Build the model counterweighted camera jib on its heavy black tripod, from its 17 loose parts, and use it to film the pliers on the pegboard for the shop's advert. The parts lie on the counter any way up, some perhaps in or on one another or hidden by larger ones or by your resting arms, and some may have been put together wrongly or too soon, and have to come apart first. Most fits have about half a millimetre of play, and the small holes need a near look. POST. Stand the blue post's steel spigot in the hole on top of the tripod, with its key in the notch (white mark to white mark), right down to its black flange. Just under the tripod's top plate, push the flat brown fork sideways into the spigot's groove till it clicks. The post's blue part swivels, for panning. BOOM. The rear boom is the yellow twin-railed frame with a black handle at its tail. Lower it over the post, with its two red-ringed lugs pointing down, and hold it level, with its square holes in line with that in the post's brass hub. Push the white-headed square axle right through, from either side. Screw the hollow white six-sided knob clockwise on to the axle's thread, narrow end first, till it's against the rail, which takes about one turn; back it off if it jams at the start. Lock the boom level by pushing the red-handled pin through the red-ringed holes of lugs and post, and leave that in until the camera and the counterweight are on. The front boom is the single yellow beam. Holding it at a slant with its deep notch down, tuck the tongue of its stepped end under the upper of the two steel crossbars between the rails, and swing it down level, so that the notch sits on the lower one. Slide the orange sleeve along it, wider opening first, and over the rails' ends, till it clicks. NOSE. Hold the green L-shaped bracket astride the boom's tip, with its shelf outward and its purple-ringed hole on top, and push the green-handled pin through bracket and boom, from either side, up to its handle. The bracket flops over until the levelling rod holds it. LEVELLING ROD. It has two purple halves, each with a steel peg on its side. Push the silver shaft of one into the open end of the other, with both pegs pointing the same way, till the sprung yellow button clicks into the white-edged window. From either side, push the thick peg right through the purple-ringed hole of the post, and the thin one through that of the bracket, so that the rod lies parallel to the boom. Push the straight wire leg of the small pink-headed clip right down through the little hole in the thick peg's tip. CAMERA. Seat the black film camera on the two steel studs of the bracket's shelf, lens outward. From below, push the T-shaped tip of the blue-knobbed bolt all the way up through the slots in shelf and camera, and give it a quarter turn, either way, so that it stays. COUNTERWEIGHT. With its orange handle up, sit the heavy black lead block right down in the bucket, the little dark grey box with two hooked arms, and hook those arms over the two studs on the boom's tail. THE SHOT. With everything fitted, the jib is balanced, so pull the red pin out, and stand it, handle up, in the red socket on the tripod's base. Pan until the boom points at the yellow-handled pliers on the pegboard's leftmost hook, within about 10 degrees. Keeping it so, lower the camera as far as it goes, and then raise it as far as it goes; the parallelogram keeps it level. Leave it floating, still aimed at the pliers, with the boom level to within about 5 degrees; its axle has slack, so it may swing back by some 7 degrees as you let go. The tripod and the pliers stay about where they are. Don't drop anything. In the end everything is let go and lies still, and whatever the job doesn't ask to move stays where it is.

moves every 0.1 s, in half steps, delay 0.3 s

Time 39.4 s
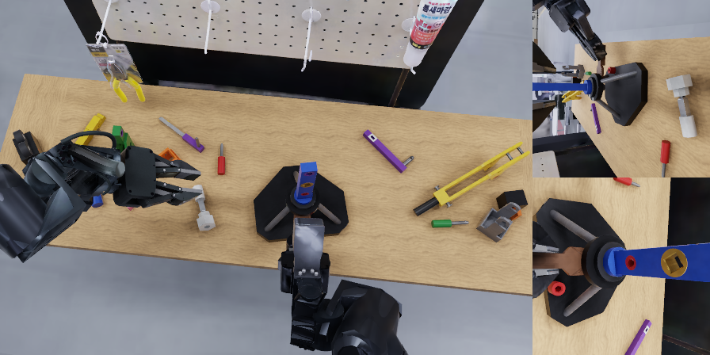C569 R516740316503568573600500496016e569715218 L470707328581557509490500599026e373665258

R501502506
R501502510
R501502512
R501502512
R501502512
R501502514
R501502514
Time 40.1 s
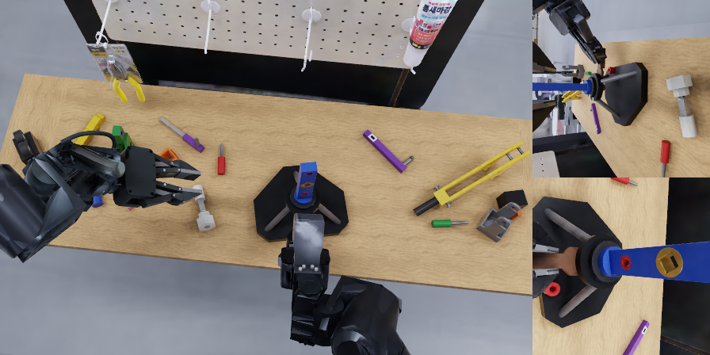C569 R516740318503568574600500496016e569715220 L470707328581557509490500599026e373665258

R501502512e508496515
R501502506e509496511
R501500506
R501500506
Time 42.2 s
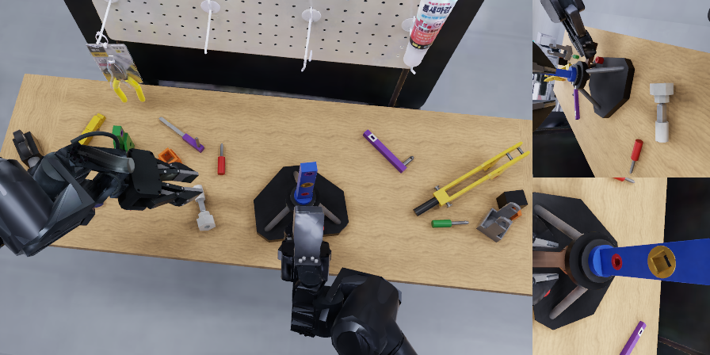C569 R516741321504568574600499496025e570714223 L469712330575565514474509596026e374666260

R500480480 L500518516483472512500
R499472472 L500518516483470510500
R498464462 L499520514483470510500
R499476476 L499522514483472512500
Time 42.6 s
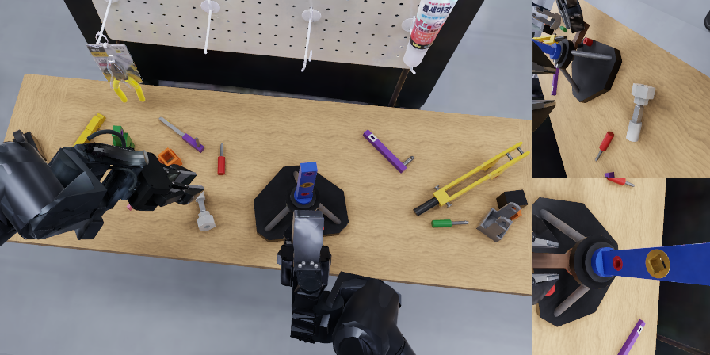C569 R516738318504567574600499496026e570715221 L467718332563575520450519585026e380671266

R501492494 L501524514481472512500
L502522516481472510500e527496529
L499522514481472510500e517484526
L490526517481470514505
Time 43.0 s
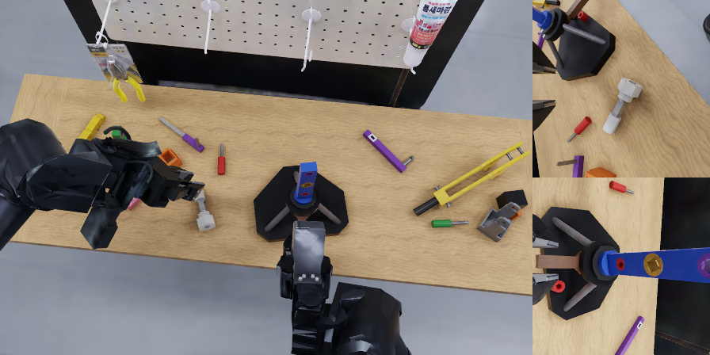C569 R515733313503567574600499496026e570715219 L466723335550584522431523568026e388676271

L496526517481470512505
Re487504495 L497528512481472512500
Re487504495 L497526512481472514500
L497526512481472514500
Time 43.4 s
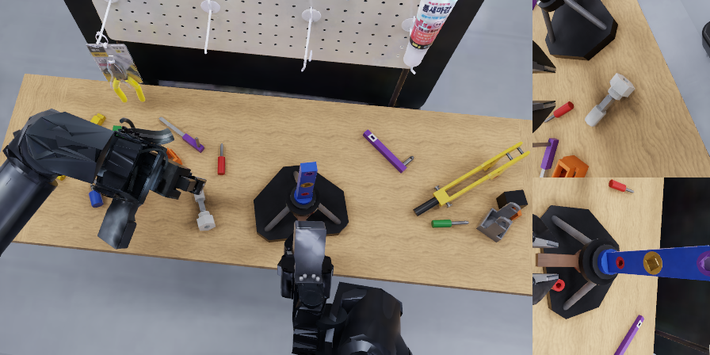C569 R516733313504567574600499496026e570715219 L466728338538590520416525548029e394676276

L497526512483472512500
L497526512483470512500
L497526510481472512500
L497526510481472512500
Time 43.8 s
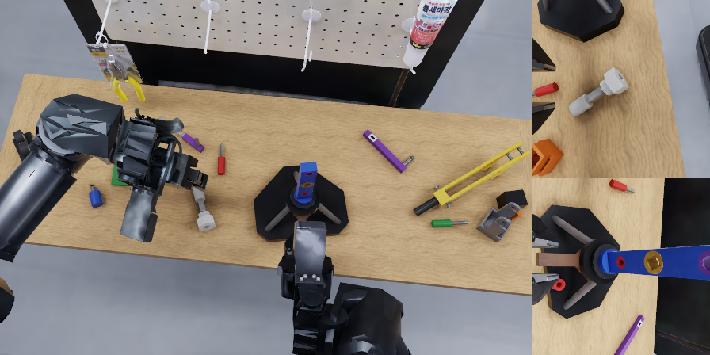C569 R516733312503567574600499496026e569715218 L465734340525596513405521525031e400677280

L497524512481470514500
L501514506489484507500
L503512506490488505500
L497514508489482507500
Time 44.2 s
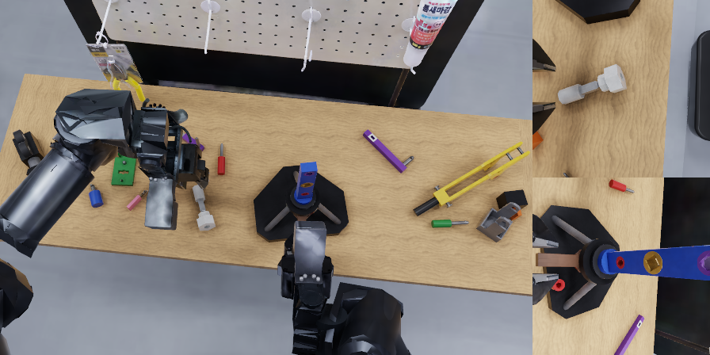C569 R516733313503567574600499496026e569715218 L464740342513599504401513501031e406678283

L501514508489482507500
L500506504494490505500
L500506504494492505500
L499510506492488505500
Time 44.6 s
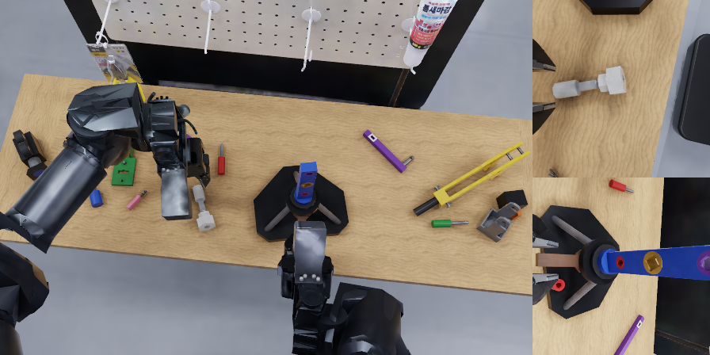C569 R516733313503567574600499496026e569715218 L463743343509600498401508489031e410678285

L501512506490486505500
L499510506491486507500e517488512
Re490502497 L501506506494492505500e507486511
Re490502497 L499498506
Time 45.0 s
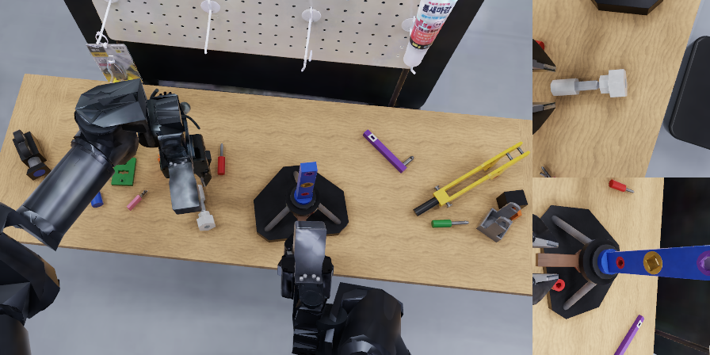C569 R516733313503567574600499496026e569715218 L463745344505600493402504480031e414679286

L500496502
hold
hold
hold
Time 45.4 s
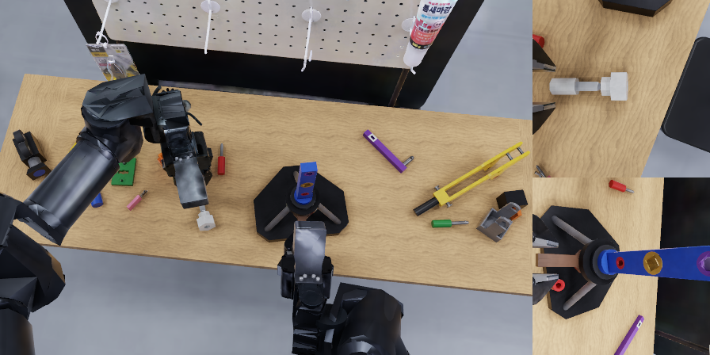C569 R516733313503567574600499496026e568716217 L463747345503599489403500474031e416677288

hold
L498522498502498500506
L500544496502498502506
L499548490498500502505
L503538492
L502528496
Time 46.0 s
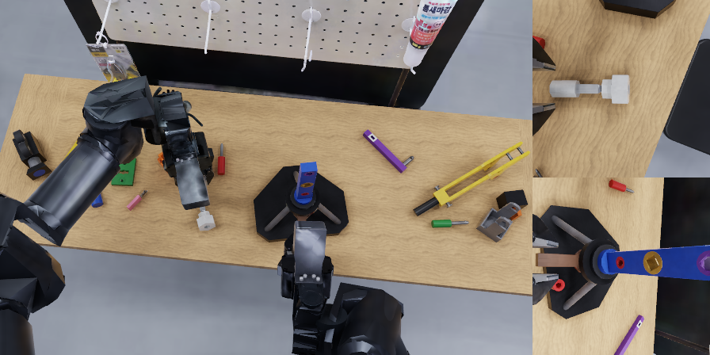C569 R516733313503567574600499496026e568716217 L463749345503599490404500473034e417677288

L502524496
L502514496500500500463
L502506498500500500463
L502502500500502500476
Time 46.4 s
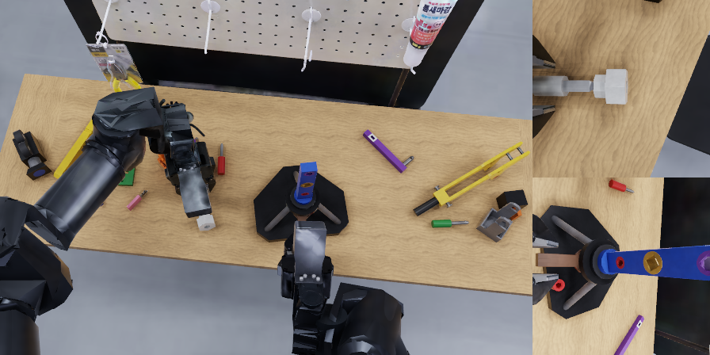C569 R516733313503567574600499496026e568716217 L463756344502599490404499473037e419679287

L500500500500500500481
L500500500500500500481
L500500500500500500481
L500492500
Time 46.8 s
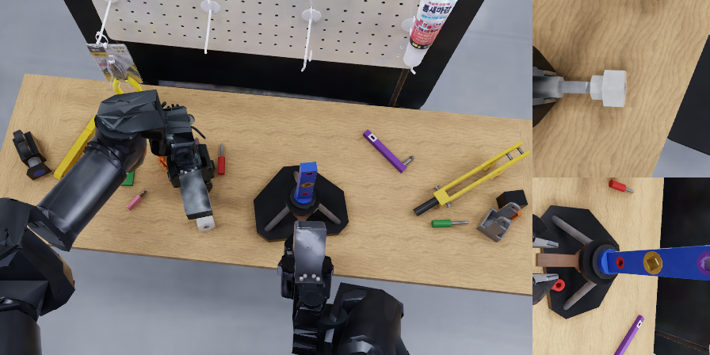C569 R516733313503567574600499496026e568716217 L463757344502599489404500473020e419679287

L500482500
L500472502
L498468502
L500458502
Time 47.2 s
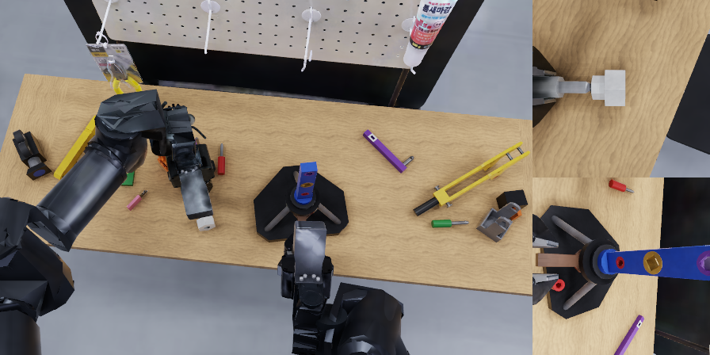C569 R516733313503567574600499496026e568716217 L463756343502599489404499473020e419679287

L500448502
L500466504
L501488506
hold
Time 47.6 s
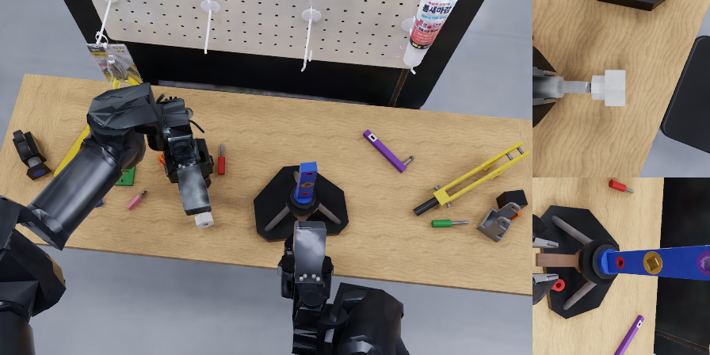C569 R516733313503567574600499496026e568716217 L463749343502599489404499473020e416678287

hold
R480494500503496514500 L502484496499488490490
R462486500507490527500 L505468491496476482490
R462484500507488529506 L499466488494470479490
R466484500507490529506 L501468486496470478490
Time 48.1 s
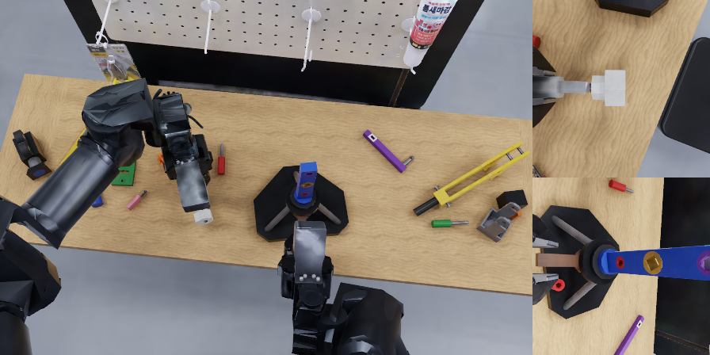C569 R515733313501567574600501497026e568716217 L464746343504599489404501472020e414678286

R464486500509490531507 L499468486496472478490
R464486500509490531500 L502468484494472479490e449498471
R464488498507488529505 L501468486494470479490e448496469
R464486500507488529500 L497466486496472480490
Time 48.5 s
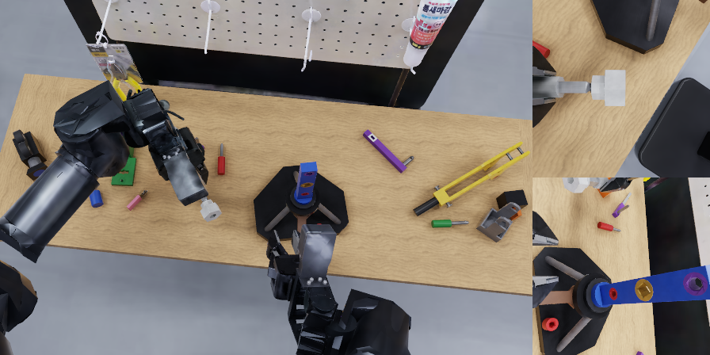C569 R506729313480560577597524506032e571715213 L465738341522597488414513452020e405680281

R464488502507490529506 L497482490499484488490
R464490504507490529505 L497496494
R460492504507490529507
R460494504507490527505
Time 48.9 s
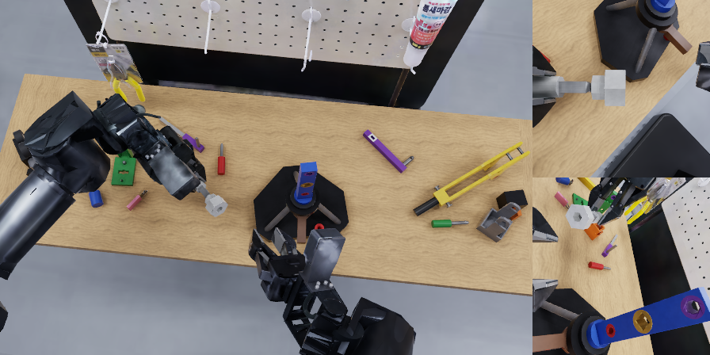C569 R497725313459548578587545518037e573714208 L466732339538592491428523435020e396680275

R474500501504494518500
R483506508501498508500
R479504512501498506500
R479502514501498506500
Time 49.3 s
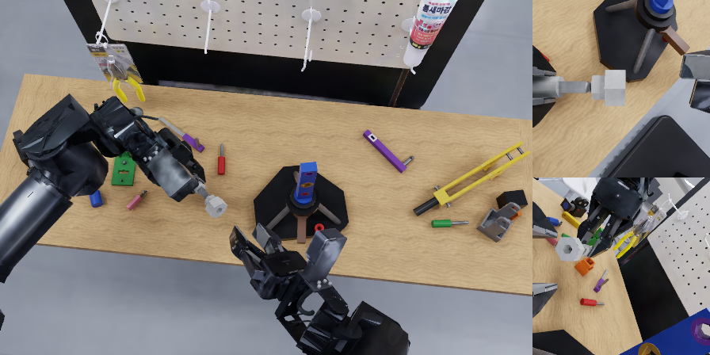C569 R489722314445533577575561527045e571715206 L466731338539592491428524434020e395680274

R483502512
R487502511500498504500
R487502511
R487502509502498504500
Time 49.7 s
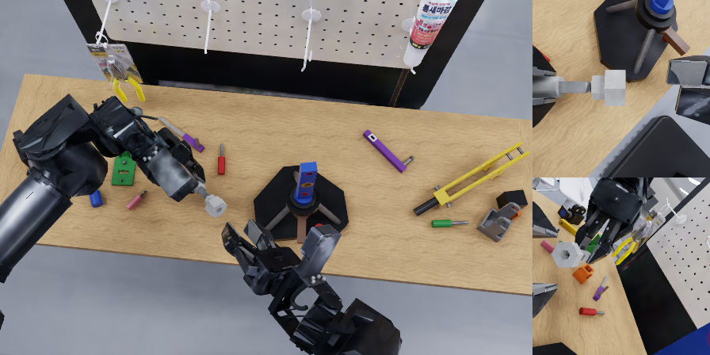C569 R486723316443530576571564528045e569716207 L465731338539592491428524434020e395680274

R485500510e506498517
R491504507500500502500e510498517
R496502502
hold
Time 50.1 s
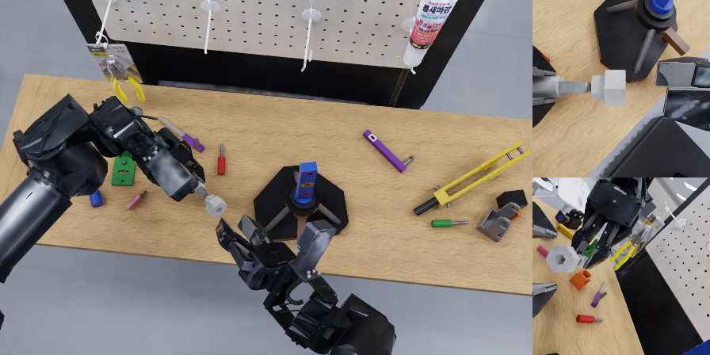C569 R483722318441528576569566530045e567716209 L465731338539592491429524434020e395680274

hold
hold
R487506513
R480508524502498498500
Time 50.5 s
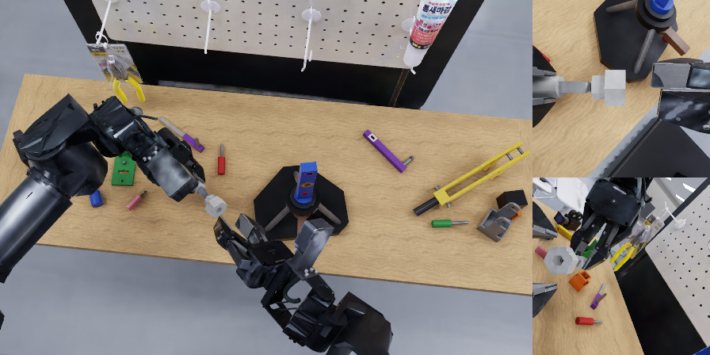C569 R482723319441527576569566530045e568716212 L465731338539592491429524434020e395680274

R479506526
R488504517
R487506511
R487506511e505496524
R487504511502500498500e509496525
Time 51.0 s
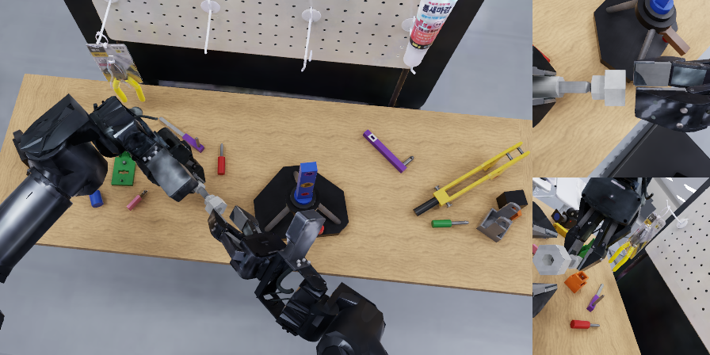C569 R479724323441527576569565531045e566716215 L465731338539592491429524434020e395680274

R491504511
R491504509
R491504511
R491504511
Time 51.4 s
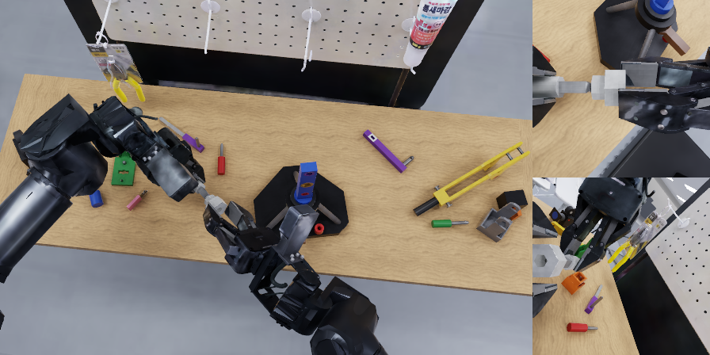C569 R477725325441527576570565531045e566716219 L465731338539592491429524434020e395680274

R495502507500500502460e506496515
R496500502500500502460e509496511
R500502500500500498467
R500502500500500498469
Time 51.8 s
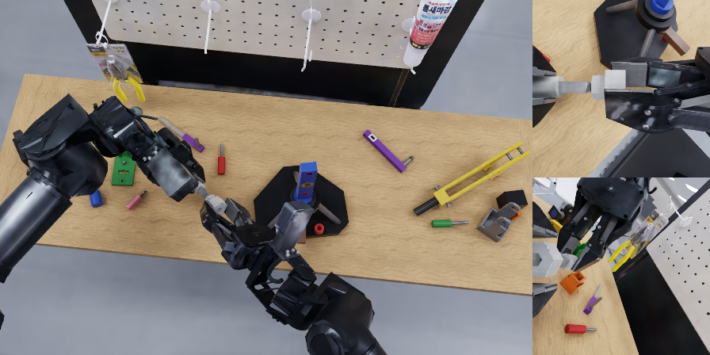C569 R476725327441527576569565531039e565716221 L465731338539592491429524434020e395680274

R500502500500500500469
R500502500500500500469
hold
hold
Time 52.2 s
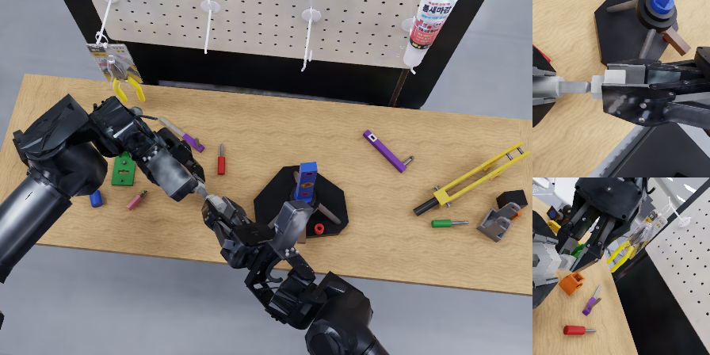C569 R476725327441527576569565531032e567715223 L465731339539592491429524434020e395680274

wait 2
R500502498523488469490
R500500498548478439490
R500500498553474430490
R500500498553474430490
R500500498555474428490
R500500498555474428490
R500500498553474430490
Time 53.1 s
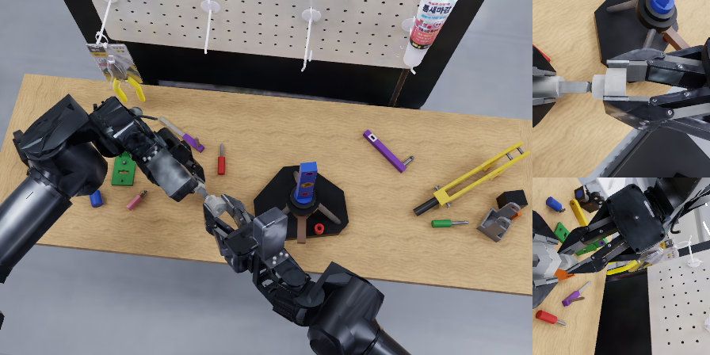C569 R476725327441527576581518557032e574711231 L465732339539592491429524434020e395680274

R500500500553474430490
R500500498555474430490
R500500498555474430490e512454559
R500500498553476428490e504450560
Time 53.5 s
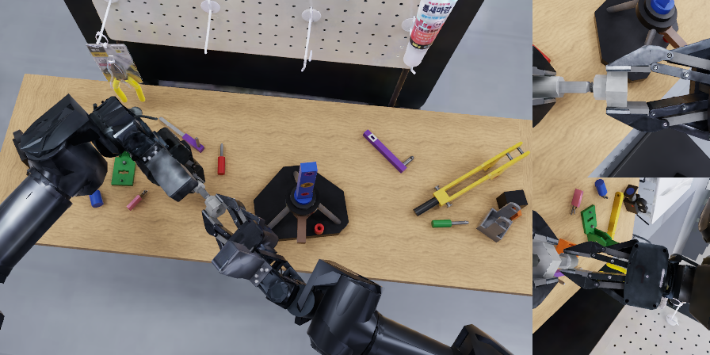C569 R476725327441527576560452564032e582703244 L465731339539592491429524434020e395680274

R502500498553476430490
R500500498555474430490
R500500498555474428490
R500502498555474428490
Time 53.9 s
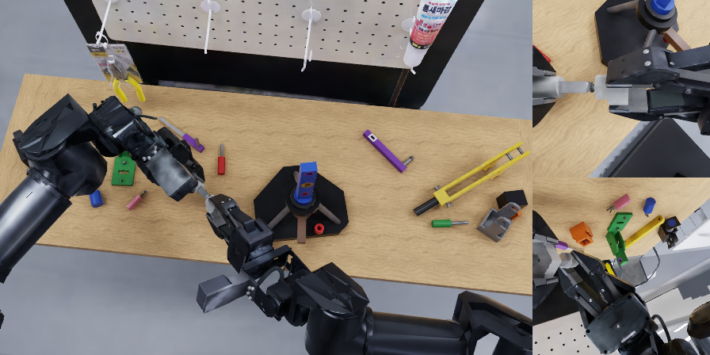C569 R476725327441527576512410541032e583692256 L465731339539592491429524434020e395680274

R500502500555474428490
R502502500555474428490
R502500500555472428490e445418554
R502500500557472428490e444424542
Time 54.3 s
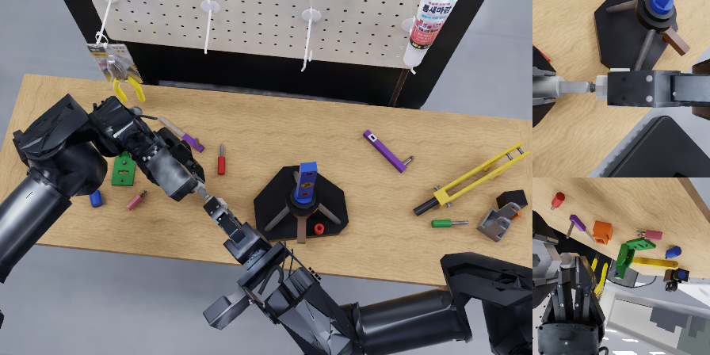C569 R476725326441527576458409500032e579677271 L465731339539592491429524434020e395680274

R500500500557474430490
R500500500555474430490
R500500500555472428490e450430519
R500500500557472428490e467438510
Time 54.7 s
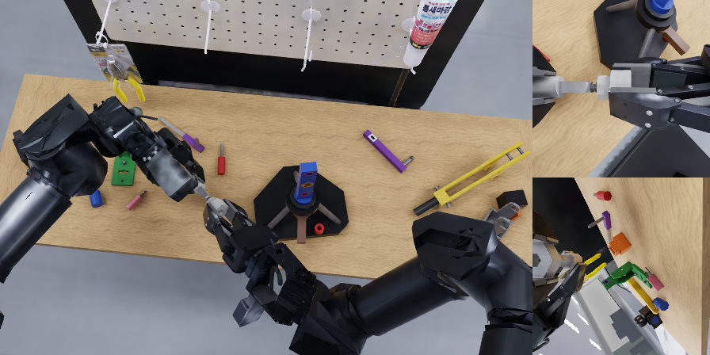C569 R476725326441527576423451459032e567660282 L465731338539592491428524434020e395680274

R500498502555474430490
R500498500530484461490
R500498500507496491490e504494500
hold
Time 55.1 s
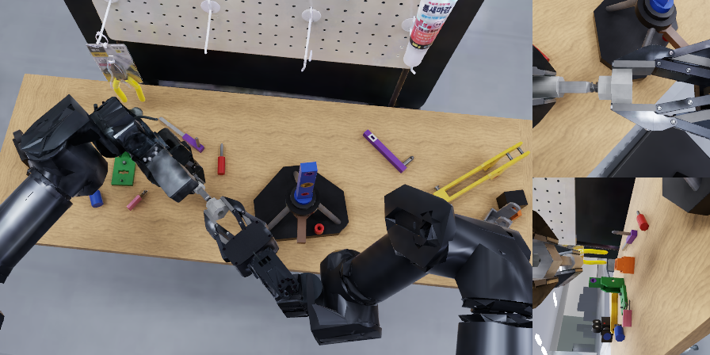C569 R476725326441527576425516436032e557647286 L465732338539592491428524434020e395680274

hold
hold
hold
R502500496
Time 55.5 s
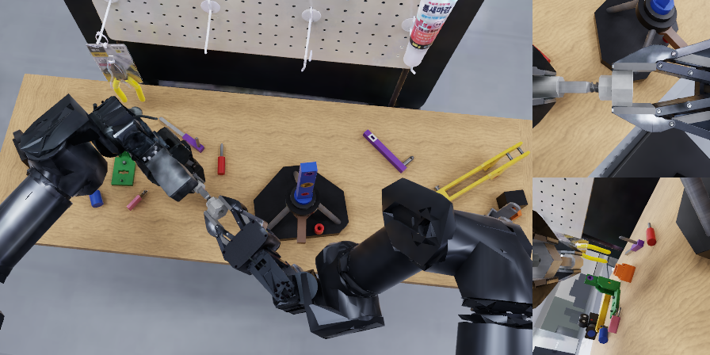C569 R477725326441527576430530435032e555643287 L465731339539592491429524434020e395680274

R505498493
R505496491e534510496
R505496491e544514493
R502498496
R498496496
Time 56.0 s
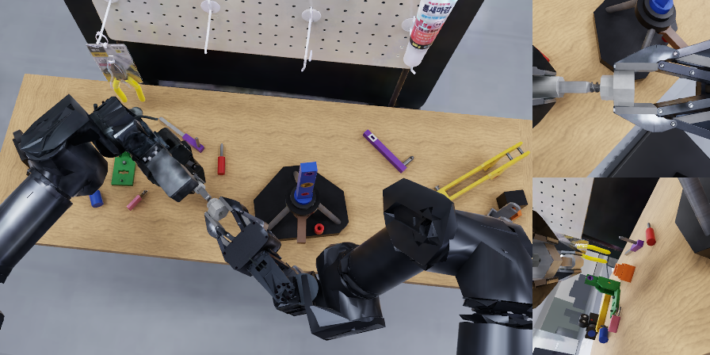C569 R477725325441527576430530435032e556643286 L465731338539592491428524434020e395680274

hold
hold
hold
hold
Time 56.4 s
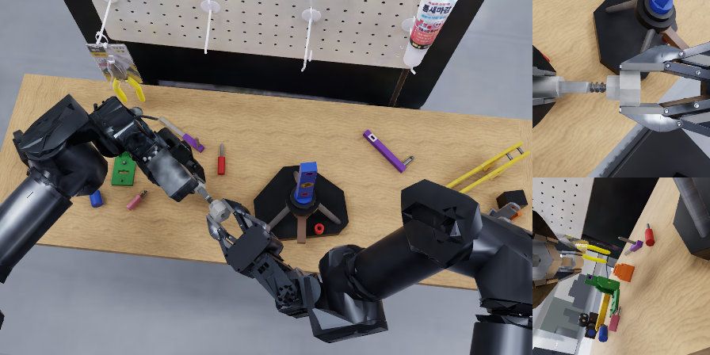C569 R478725324441527576430529435032e562645286 L466731338539592491428524434020e395680274

R513492487
R527486473
R550490477495498492490e567484485
R565492485493496489490e586474477
R570486495491498491490
R568490493491496489490
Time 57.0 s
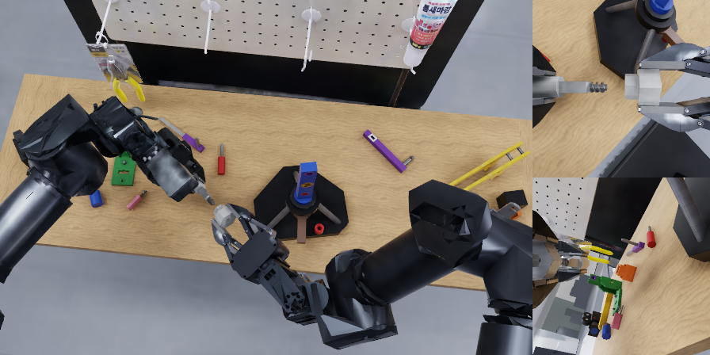C569 R482723321440528575431530434032e565642285 L465731338539592491429524434020e395680274

R566492497493496487490
R568492497491496487490e557456466
R572490496491498487490e564458459
R576490498491498489490
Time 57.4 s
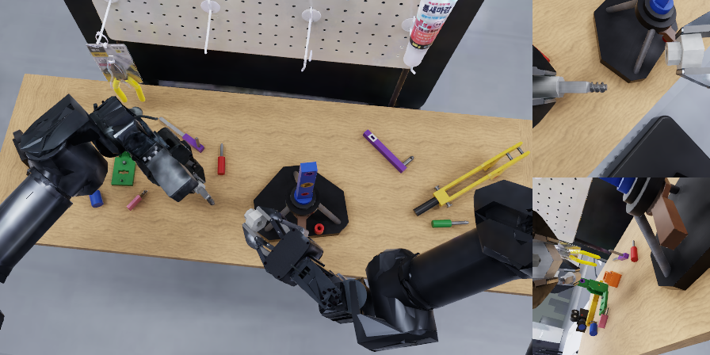C569 R495721319441537571435531430032e579635280 L465731338539592491429524434020e395680274

R546494497495498492490
R550496501495500490490
R562494493491496489490e549472453
R576490498491496487490e562472437
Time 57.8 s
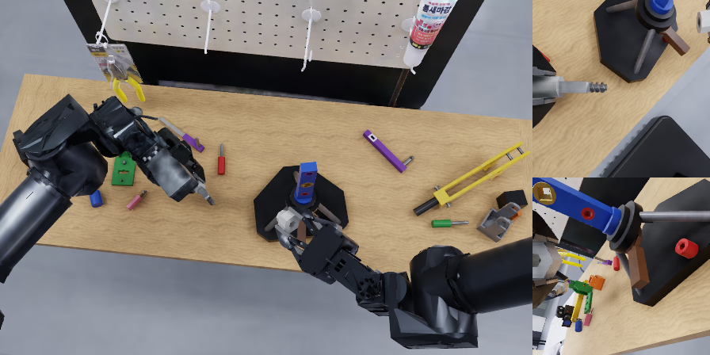C569 R509719318442546567440531426032e590626272 L465731338539592491429524434020e395680274

R546492499495498492490
R546492501495500492490
R562494493491496489490
R576490498493496487490e555488430
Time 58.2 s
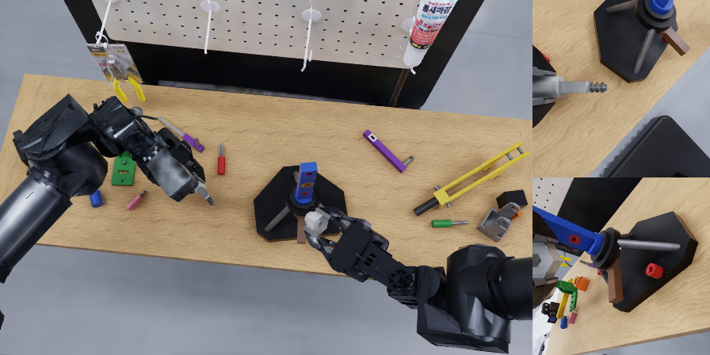C569 R520718317444555562445531423032e599620263 L465731338539592491429524434020e395680274

R550494501495498492490e554512440
R545492503495500492490
R558494498491496487490
R574494500488496485490e534496440
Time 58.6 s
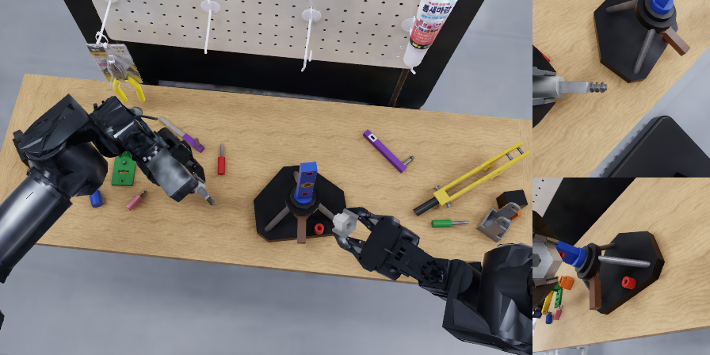C569 R533718316447562557449531419032e606616253 L465731338539592491429524434020e395680274

R553496502495498490490e537520448
R547496507495498490490
R560506500486494483490
R567508505488494481490e512502477
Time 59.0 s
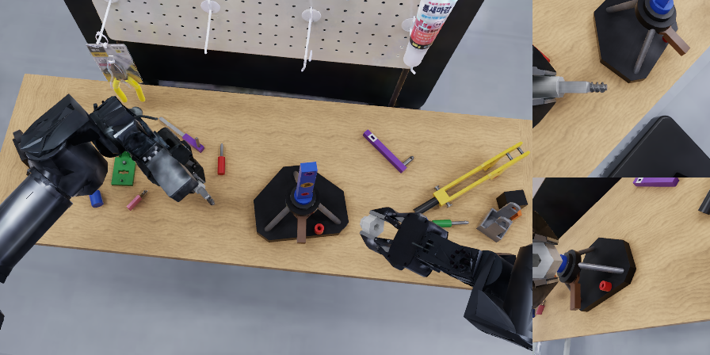C569 R544717315451571551455529416032e611615244 L465731338539592491429524434020e395680274

R563518503486492477490e509510491
R559524506481492474490
R545536509479490472490
R533546509479490472490e470504558
